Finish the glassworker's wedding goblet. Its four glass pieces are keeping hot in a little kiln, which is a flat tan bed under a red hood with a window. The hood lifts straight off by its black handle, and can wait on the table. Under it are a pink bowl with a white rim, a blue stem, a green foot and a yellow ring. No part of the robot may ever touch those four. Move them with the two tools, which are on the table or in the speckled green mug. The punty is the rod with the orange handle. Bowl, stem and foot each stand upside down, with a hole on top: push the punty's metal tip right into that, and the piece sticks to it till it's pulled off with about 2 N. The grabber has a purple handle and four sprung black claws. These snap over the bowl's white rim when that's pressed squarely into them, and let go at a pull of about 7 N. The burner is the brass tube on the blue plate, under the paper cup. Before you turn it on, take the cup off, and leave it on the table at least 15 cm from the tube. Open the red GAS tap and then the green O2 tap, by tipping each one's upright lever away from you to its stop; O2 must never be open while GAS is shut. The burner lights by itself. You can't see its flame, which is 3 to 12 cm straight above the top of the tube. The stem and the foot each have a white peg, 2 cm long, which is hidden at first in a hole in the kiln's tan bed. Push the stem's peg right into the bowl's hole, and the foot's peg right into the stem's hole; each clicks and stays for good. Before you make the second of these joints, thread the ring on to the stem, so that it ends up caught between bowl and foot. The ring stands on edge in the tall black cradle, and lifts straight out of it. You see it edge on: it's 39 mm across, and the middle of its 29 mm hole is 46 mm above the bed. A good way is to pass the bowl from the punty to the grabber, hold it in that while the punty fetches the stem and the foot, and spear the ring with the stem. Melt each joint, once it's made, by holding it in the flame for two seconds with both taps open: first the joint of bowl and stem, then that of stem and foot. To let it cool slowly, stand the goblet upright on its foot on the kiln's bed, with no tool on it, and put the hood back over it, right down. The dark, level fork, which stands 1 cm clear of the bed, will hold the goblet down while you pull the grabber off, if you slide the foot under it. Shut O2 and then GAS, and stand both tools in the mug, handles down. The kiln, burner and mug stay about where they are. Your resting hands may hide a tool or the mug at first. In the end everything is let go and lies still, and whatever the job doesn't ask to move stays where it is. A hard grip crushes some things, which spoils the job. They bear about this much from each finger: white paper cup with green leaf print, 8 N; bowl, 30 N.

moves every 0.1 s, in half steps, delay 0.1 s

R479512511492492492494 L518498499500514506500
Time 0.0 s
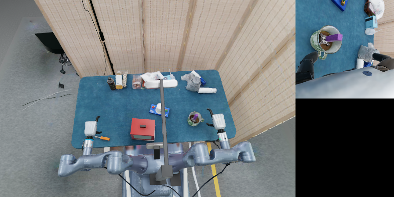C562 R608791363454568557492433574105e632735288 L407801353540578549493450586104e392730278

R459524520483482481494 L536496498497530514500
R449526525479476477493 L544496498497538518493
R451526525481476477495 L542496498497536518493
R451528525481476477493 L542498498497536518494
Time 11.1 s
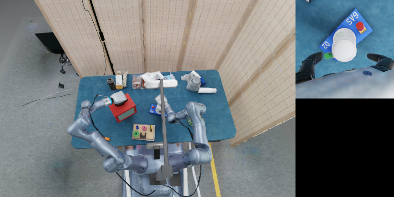C562 R523816400500600500450500587087e569717347 L445791392502600495584501554044e415699320

L472534541500482500490
L464540542500480500490
L474528531502486498490
L485528519502490500490
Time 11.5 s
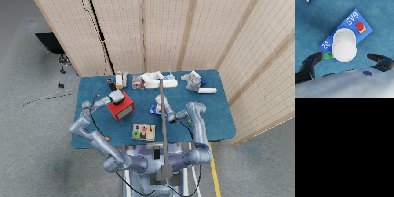C562 R523816400500600500450500587087e569717347 L440798399503600495578501563044e414705323

L489530515500492500490
L489528511500494500490
L489522511
L491518510500496498490
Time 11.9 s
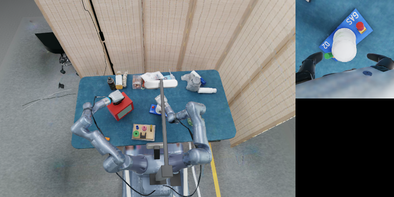C562 R523816400500600500450500587087e569717347 L438803401503600496575501566044e413710324

L496510508
L500510504
L500510504
L498512502
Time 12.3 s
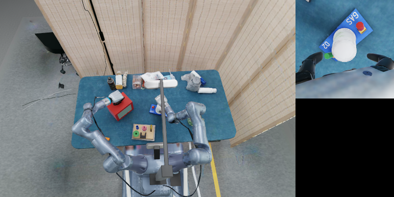C562 R523816400500600500450500587087e569717347 L438806402503600496574500567044e413713325

L496512504
L498508504
hold
hold
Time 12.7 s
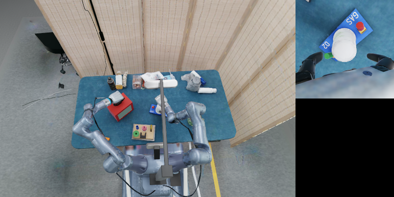C562 R523816400500600500450500587087e569717347 L438808402503600496574500567044e413715326

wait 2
R500514502500500500494
R500526502500500500494
R502532500
R504526500
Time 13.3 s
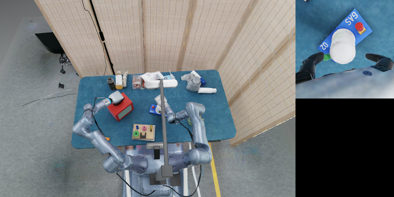C562 R523819401500600500450500587082e569720348 L437808402504600496574500567044e413715326

R502518500
R502516498500500500494
R502516498500500500494
R504518500
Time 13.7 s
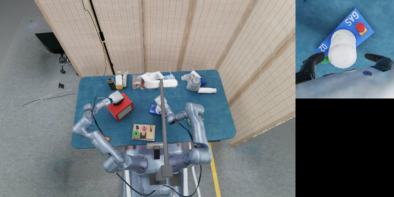C562 R523822401500600500450500587077e568723348 L437808402504600496574500567044e413715325

R502518500
R502516498
R502510498
R504506500
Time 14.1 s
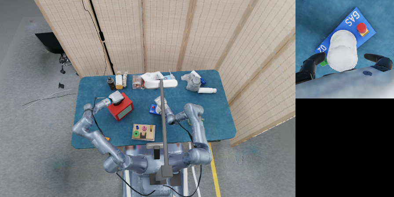C562 R523824401500600500450500587076e568725348 L437808402504600496574500567044e413715325

R502504500
R502504498
R502504498
R502504498
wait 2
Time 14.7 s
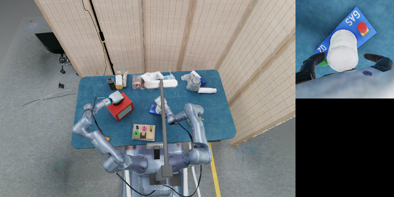C562 R523825401500600500450500587076e568726348 L437808402504600496574500567044e413715325

hold
R500500500500500500481
R500500500500500500481
R500500500500500500495
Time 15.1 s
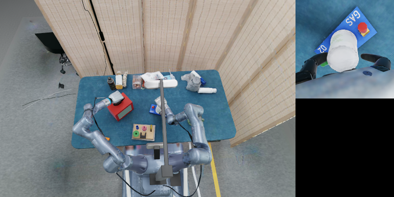C562 R523825401500600500450500587056e568726348 L437808402504600496574500567044e413715325

hold
hold
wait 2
R500484500
R500466500
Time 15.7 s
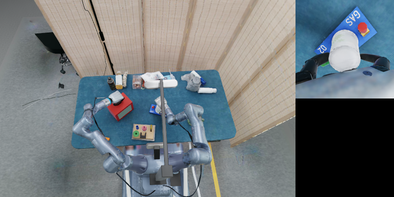C562 R524824400500600500450500587056e569723348 L437808402504600496574500567044e413715325

R498434502
R496412502
R496402504
R496402504
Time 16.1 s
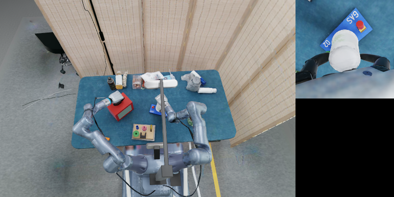C562 R524812401500600500450500587056e570714347 L437808402504600496574500567044e413715325

R496440502
R496478502
R498500494
hold
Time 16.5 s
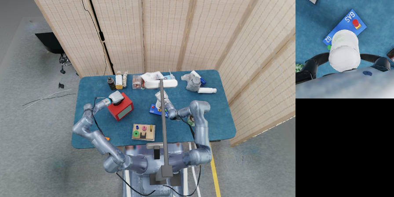C562 R523802401500600500450500587056e571705344 L437808402504600496574500567044e413715325

hold
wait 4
R523504515500504500500 L500500500500500500536
R548508533500510500500 L500500500500500500536
R568510542500514498500 L500500500500500500522
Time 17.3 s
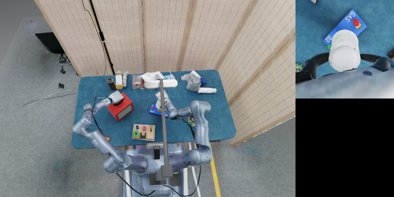C562 R526802402500600500451500587056e572705344 L438808402504600496574500567053e413715325

R547508527500508498500 L498502498500500502506
R547514517500506500500 L498478498
R559520515500508500500 L498452498
R575524520500512500500 L498438502
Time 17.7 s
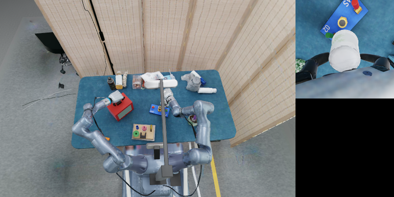C562 R536805408500600500457500590056e577707344 L438805402504600496574500568065e413713325

R549516513500508500500 L500460498
R549520513500508500500 L502486498
R555526519500508500500 L502500496
R569534522500512498500
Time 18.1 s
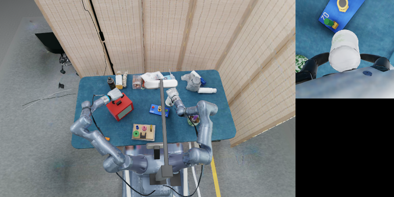C562 R547808411500600500462500593056e583710344 L437798403504600497574500568065e414707323

R546526510500508498500
R543526512498506500500 L500502496
R553530521500508500500 L500502496
R567534524500510500500
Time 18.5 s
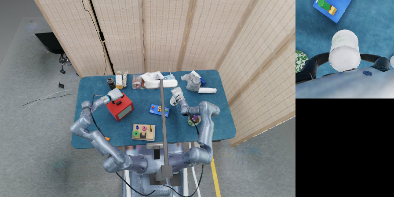C562 R557813415500600500468500595056e587714344 L437798402504600496574500567065e414707323

R543528512498506500500
R538526510498506500500
R536530510500506500500
R540532508500506500500
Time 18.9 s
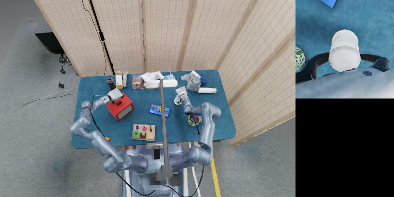C562 R566818419500600500473500596056e590719344 L437798402503600496574500567065e414707323

R530528506
R520518503498502500500
R510518501
R504522500
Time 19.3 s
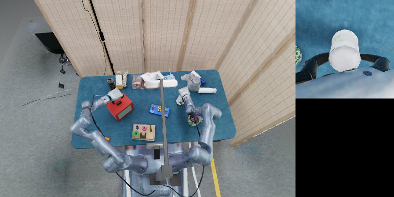C562 R572822420500600500475500597056e592723343 L437798402503600496574500567065e414707323

R502524496
R500520496
R502514498
R502514500
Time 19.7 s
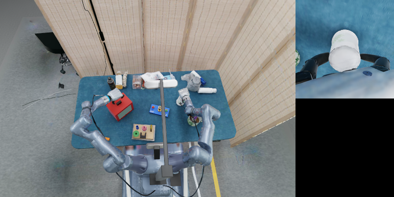C562 R572826420500600499475500597056e592726344 L437798402503600496574500567065e414707323

R502516500
R502514498
R502508498
hold
